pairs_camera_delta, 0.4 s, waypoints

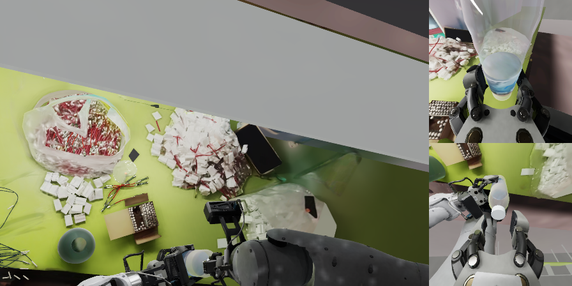R 6 254 838, -36 27 90, 93 0 37, 52. L -49 293 986, 81 -21 54, 33 94 -13, 64. Camera 1067, 37 -25 -90

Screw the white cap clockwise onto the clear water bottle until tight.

R: position x=+62 y=-25 z=-25 rotation rx=+5.6 ry=-4.1 rz=-1.4 grip=+11 | L: position x=+3 y=-2 z=-7 rotation rx=+0.1 ry=-0.1 rz=+0.0 grip=-40
